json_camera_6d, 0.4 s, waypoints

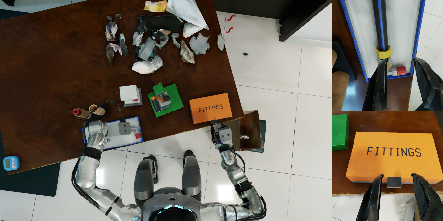R 216 60 1101, -17 -83 54, 98 -19 1, 35. L -250 110 1096, -1 25 97, 19 95 -24, 30. Camera 1189, 0 -10 -99
{"right": {"position": [0.216, 0.060, 1.101], "rotation": [-0.095, -0.529, -0.844, 0.981, -0.193, 0.011], "gripper": 0.035}, "left": {"position": [-0.250, 0.110, 1.096], "rotation": [0.981, -0.186, 0.058, 0.194, 0.950, -0.244], "gripper": 0.030}}

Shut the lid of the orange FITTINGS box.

{"right": {"position": [0.215, 0.061, 1.094], "rotation": [-0.079, -0.524, -0.848, 0.982, -0.187, 0.024], "gripper": 0.034}, "left": {"position": [-0.250, 0.110, 1.096], "rotation": [0.981, -0.186, 0.058, 0.194, 0.950, -0.244], "gripper": 0.030}}
